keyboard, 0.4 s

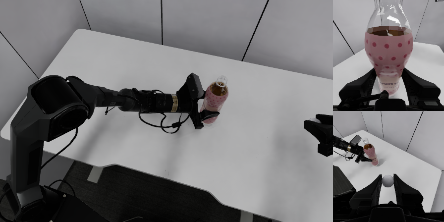R 340 430 219, -33 61 72, 91 0 42, 28. L 146 583 362, 92 35 17, 18 2 -98, 61. Camera 696, 0 86 50, 100 0 0

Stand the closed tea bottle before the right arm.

R> x28 L> d40 r1 s23 e6 x41
